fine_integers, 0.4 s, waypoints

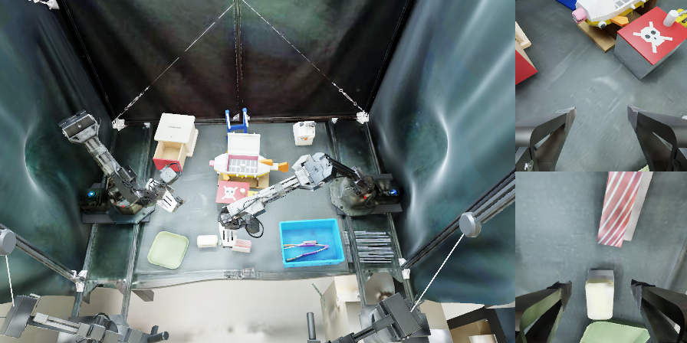R -185 81 66, 0 20 -98, -100 0 0, 57. L -40 249 134, 43 -49 -76, -72 -69 3, 57. Camera -690 -14 1340, 53 -3 -85, -4 -100 1
-18518,8129,6574,-21174,21152,2178,5739,-4010,24887,13418,24821,-10503,9050,5743

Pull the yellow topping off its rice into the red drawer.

-18514,8121,6568,-21151,21166,2173,5814,-13258,21142,12510,20026,-15347,8185,5802
